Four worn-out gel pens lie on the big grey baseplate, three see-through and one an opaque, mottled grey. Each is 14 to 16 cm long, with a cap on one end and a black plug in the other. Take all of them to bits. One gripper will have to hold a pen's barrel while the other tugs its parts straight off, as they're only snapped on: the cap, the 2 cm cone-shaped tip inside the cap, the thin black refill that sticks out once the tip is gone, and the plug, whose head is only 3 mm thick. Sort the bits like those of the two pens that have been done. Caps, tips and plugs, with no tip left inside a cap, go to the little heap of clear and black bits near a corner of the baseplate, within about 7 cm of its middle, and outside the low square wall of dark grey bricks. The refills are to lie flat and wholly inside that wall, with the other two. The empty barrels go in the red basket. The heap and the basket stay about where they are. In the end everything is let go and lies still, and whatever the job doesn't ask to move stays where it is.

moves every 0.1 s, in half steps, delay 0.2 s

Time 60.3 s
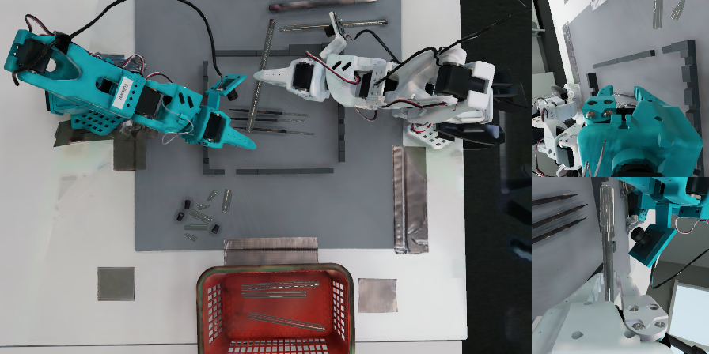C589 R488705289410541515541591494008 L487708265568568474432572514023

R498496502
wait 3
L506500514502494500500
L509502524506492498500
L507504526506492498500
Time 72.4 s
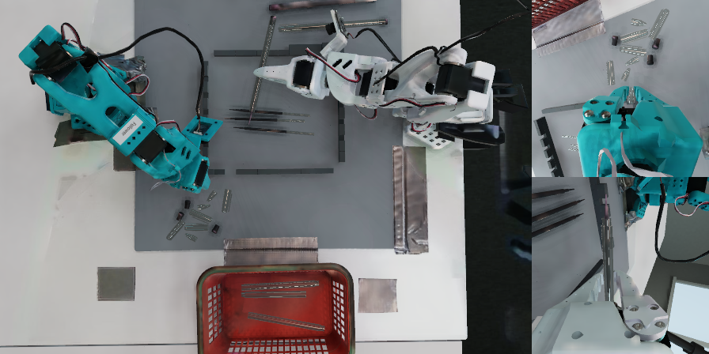C589 R488705290410540517540592494008 L471713249523594473406529520005

L480512487504504508496
L486512492
L492514494
L494516494
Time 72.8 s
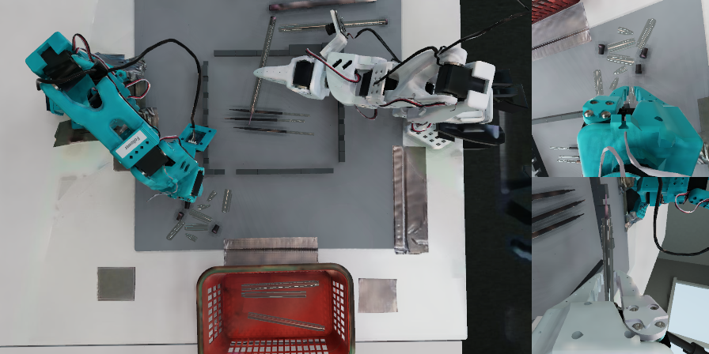C589 R488705290410540516540591494008 L469715248517596476405522522005

L492516496
L492514498
L492510498502502502514
L492506496500502502510
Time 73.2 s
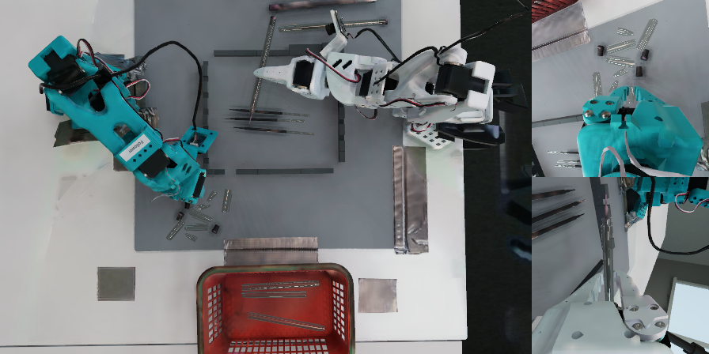C589 R488705290410540516540591494008 L469717247518595475405523522005

L492504496500502502507
L492502496
L492502496
L492502496
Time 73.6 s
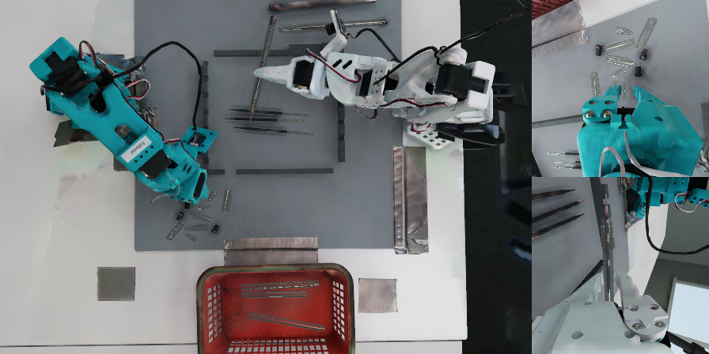C589 R488705290410540516540591494008 L469718247517596476405522522014

L494502498
hold
hold
hold
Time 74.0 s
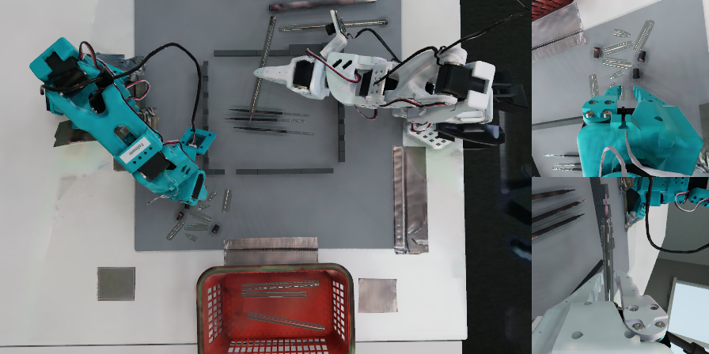C589 R488705290410540516540591494008 L468718247516596476405522522014

hold
L506478506496500494500
L512454512492500488500
L527456525489500476500
L541470537487498466500
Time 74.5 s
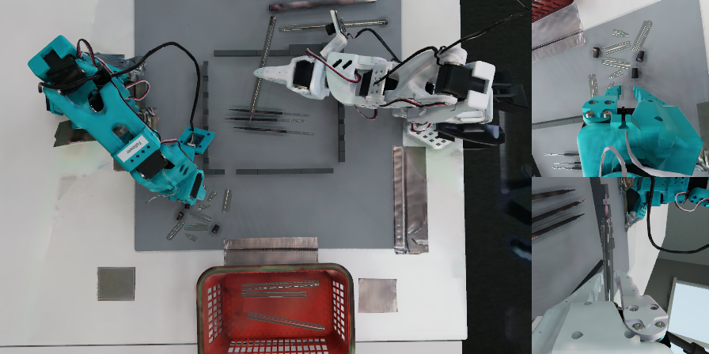C589 R488705290410540516540591494008 L468714247519595474406525523014

L543480543489496464505
L543480541491494460505
L541482541495494460505
L541484541499494460500
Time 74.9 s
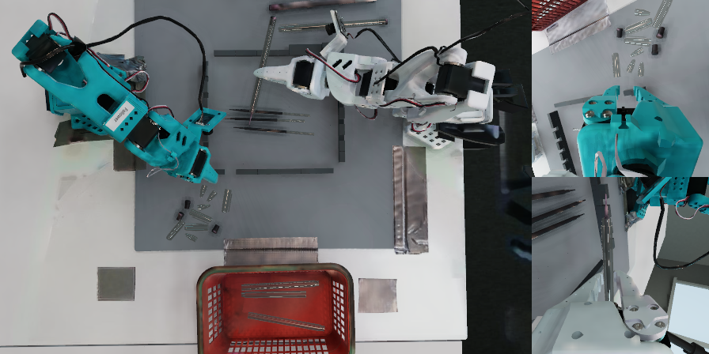C589 R488705290410540516540591494008 L476710255541585467415548520018

L541486543503492462500
L540486547507490462500
L534492551509484474500
L526500551508480488500
